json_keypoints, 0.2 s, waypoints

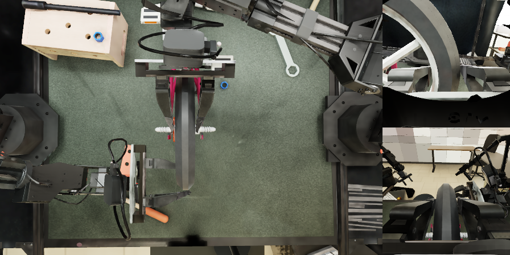R 4 12 293, -97 2 -25, 1 100 2, 34. L -106 14 198, -1 -100 -2, -99 1 11, 38. Camera -4 5 704, 1 -1 -100, -1 -100 1
{"right": {"points": [119.9, 10.4, 323.3, 3.6, -14.7, 292.3, 4.2, 39.3, 293.5]}, "left": {"points": [-104.6, 133.7, 200.2, -135.1, 14.0, 201.0, -77.0, 13.5, 194.4]}}

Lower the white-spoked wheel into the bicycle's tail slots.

{"right": {"points": [119.7, 10.3, 322.2, 3.7, 2.7, 291.1, 4.0, 22.7, 291.4]}, "left": {"points": [-104.6, 133.4, 199.0, -115.8, 13.6, 196.7, -95.9, 13.4, 194.3]}}
